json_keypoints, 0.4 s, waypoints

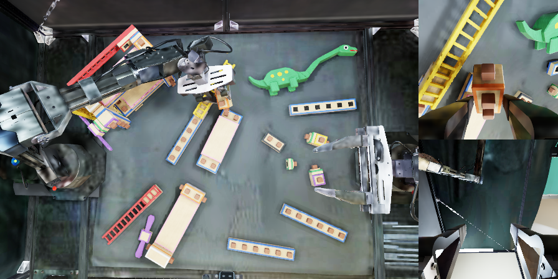R -7 -162 361, -2 98 20, -100 -2 0, 60. L 190 15 96, -15 -42 -90, 10 -91 41, 31. Camera -6 5 862, 10 6 -99, 0 -100 -6
{"right": {"points": [-4.7, -279.3, 337.0, 33.1, -161.0, 360.9, -46.8, -162.5, 361.2]}, "left": {"points": [207.3, 65.5, 204.0, 192.1, -7.7, 106.7, 187.2, 38.6, 86.0]}}

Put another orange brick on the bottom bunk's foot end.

{"right": {"points": [-4.8, -279.3, 337.1, 33.5, -161.0, 360.8, -47.2, -162.5, 361.1]}, "left": {"points": [214.0, 61.9, 200.2, 190.0, 1.6, 98.7, 181.8, 18.7, 92.4]}}
